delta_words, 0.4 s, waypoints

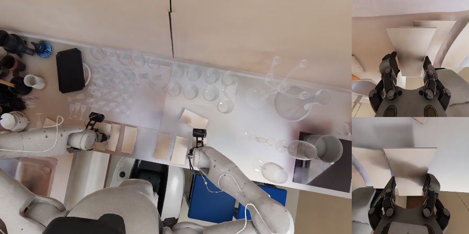R 123 1028 -137, 1 100 1, 100 -1 -6, 75. L -411 1032 -56, 1 100 0, 98 -1 -22, 65. Camera 1071, 0 100 5, 100 0 0

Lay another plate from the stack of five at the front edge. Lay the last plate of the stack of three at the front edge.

R down 28 near 21 cw 7 close 10 L left 51 down 25 away 10 ccw 2 tipleft 1 close 11
